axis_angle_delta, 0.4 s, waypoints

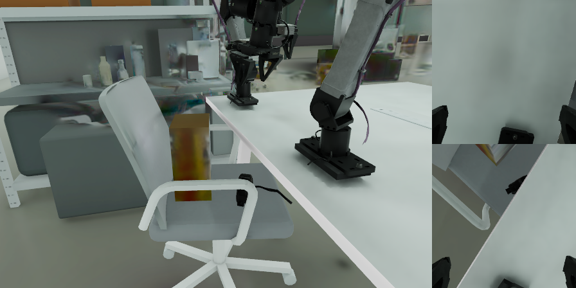R -122 -119 181, -12 20 -97, 85 53 0, 90. L 51 107 217, 7 -30 -95, -98 -20 0, 90. Camera -401 -880 302, 21 91 -36, 97 -23 -3

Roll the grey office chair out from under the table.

right position: -10.4 -1.2 -6.1; rotation: -0.02 0.04 1.00 25.9
left position: -8.6 -2.6 -2.6; rotation: 0.01 0.01 -1.00 22.9
